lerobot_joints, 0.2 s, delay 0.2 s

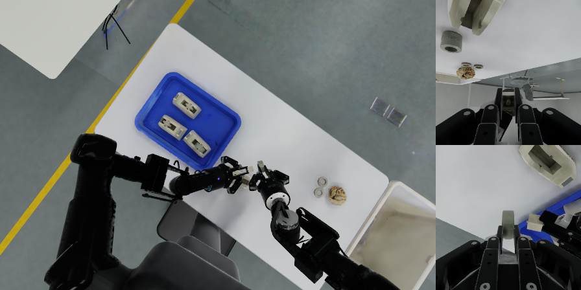R joints 83 -9 -33 92 118 -4 29, 345 -16 175, 35 35 -87, -71 71 0, 18. L joints -37 23 5 -94 123 6 28, 308 33 147, 58 -58 -57, 70 71 0, 17. Camera 306 148 1003, 3 2 -100, 56 -83 0
{"right_j1.pos": 83.5, "right_j2.pos": -9.1, "right_j3.pos": -32.5, "right_j4.pos": 92.2, "right_j5.pos": 118.1, "right_j6.pos": -4.3, "right_j7.pos": 28.8, "right_grip.pos": 21, "left_j1.pos": -37.1, "left_j2.pos": 23.2, "left_j3.pos": 5.4, "left_j4.pos": -94.4, "left_j5.pos": 122.6, "left_j6.pos": 5.8, "left_j7.pos": 28.1, "left_grip.pos": 19}

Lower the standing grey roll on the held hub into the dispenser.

{"right_j1.pos": 83.4, "right_j2.pos": -9.2, "right_j3.pos": -32.6, "right_j4.pos": 92.0, "right_j5.pos": 117.6, "right_j6.pos": -4.2, "right_j7.pos": 28.5, "right_grip.pos": 0, "left_j1.pos": -38.7, "left_j2.pos": 20.4, "left_j3.pos": 4.3, "left_j4.pos": -91.6, "left_j5.pos": 120.8, "left_j6.pos": 4.5, "left_j7.pos": 27.1, "left_grip.pos": 12}
